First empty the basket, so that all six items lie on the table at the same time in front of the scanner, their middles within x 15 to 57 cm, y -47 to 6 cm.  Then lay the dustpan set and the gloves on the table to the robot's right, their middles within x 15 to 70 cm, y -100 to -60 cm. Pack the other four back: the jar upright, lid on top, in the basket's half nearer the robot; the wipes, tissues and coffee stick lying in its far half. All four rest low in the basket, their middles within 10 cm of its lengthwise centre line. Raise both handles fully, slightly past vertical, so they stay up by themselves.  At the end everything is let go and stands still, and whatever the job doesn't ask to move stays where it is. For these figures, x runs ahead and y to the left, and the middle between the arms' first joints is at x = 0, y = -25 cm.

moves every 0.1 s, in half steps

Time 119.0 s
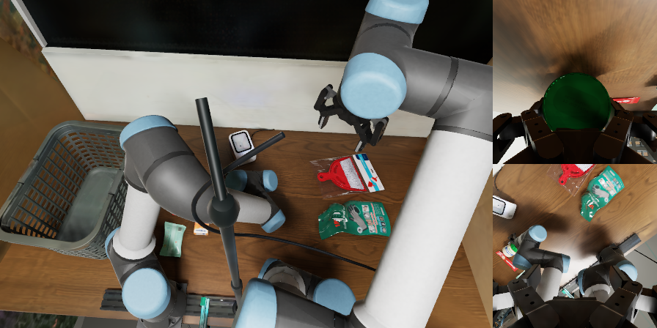C557 R554628350500600500573501432085 L464763391420557519477500403066

L498500500500500500460
L498500500500500500460
L500500500500500500460
L500500500500500500460
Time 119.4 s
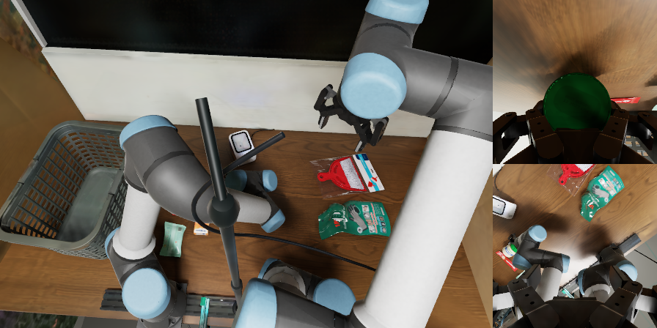C557 R554628350500600500573501432085 L464763391420557519477500403063

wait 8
L500480500498502496490
L500462500496504492490
L502410500490512482490
L502364500486520472490
L502320500480526462490
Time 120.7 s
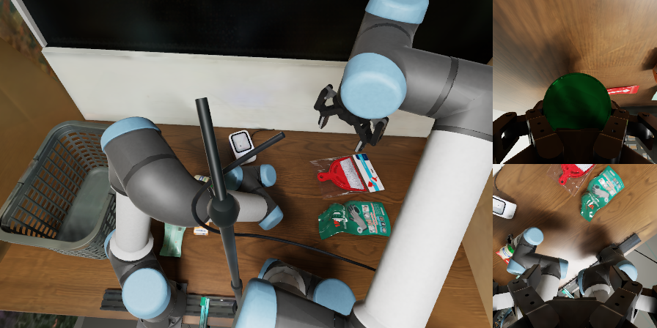C557 R554628350500600500573501432085 L464754391425563520473499404063

L502290500478532456490
L502272498476534452490
L502262498476536450490
L500256496476536448490
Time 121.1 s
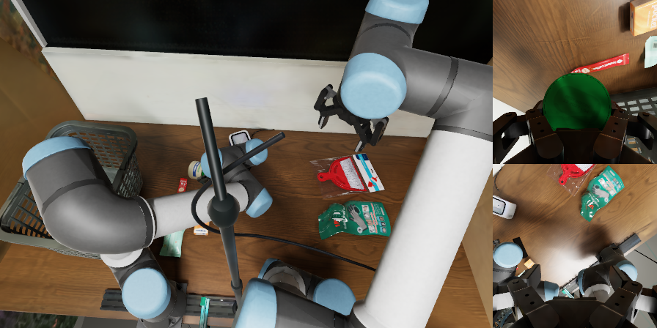C557 R554628350500600500573501432085 L465729391441578522460495408063

L500252494476538446490
L482256486474540442490
L464260478474542440490
L432288463468542442490
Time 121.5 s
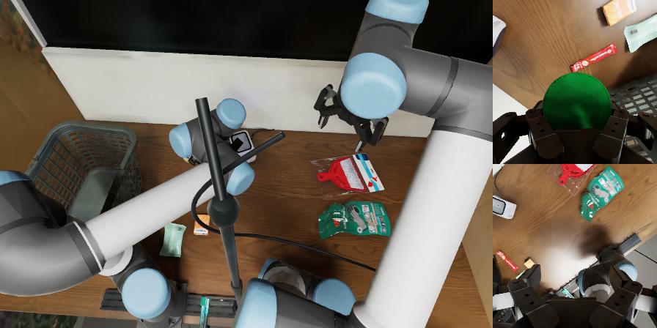C557 R554628350500600500573501432085 L463700390464591519445495417063

L406312451464542444490
L367352431460540450490
L337384417456540454490
L313422405454538458490
